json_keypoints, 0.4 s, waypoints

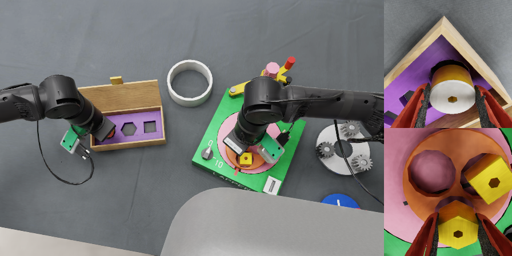R 381 -14 83, -1 0 -100, -82 58 0, 35. L 376 330 45, 9 -5 -99, 50 87 1, 41. Camera 160 73 787, 31 4 -95, 13 -99 0
{"right": {"points": [382.1, -14.3, 203.4, 403.8, -30.2, 83.2, 359.0, 1.5, 83.5]}, "left": {"points": [364.8, 335.1, 164.1, 391.2, 355.9, 44.9, 360.7, 303.3, 44.5]}}

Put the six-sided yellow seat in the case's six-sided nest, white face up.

{"right": {"points": [382.4, -15.9, 224.2, 399.8, -27.6, 104.2, 366.2, -3.6, 104.1]}, "left": {"points": [364.1, 335.9, 159.6, 386.6, 349.9, 40.3, 363.0, 309.2, 40.3]}}
